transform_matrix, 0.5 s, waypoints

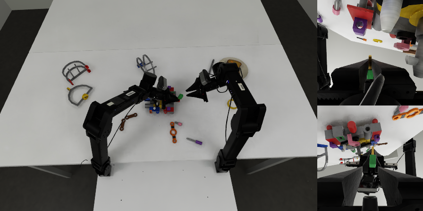R 322 -138 146, -6 88 -47, -98 3 18, 29. L 309 -83 104, -11 -93 -36, 98 -3 -21, 6. Camera -170 9 908, 49 0 -87, -3 -100 -2
right matrix: -0.173 -0.983 -0.057 0.322 -0.469 0.031 0.883 -0.138 -0.866 0.179 -0.466 0.146; gripper: 0.029
left matrix: -0.183 0.977 -0.110 0.309 0.377 -0.034 -0.926 -0.083 -0.908 -0.211 -0.362 0.104; gripper: 0.006

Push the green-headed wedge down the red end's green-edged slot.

right matrix: -0.191 -0.979 -0.067 0.315 -0.458 0.028 0.888 -0.108 -0.868 0.200 -0.454 0.132; gripper: 0.030
left matrix: -0.180 0.978 -0.106 0.310 0.375 -0.031 -0.926 -0.083 -0.909 -0.206 -0.362 0.104; gripper: 0.000
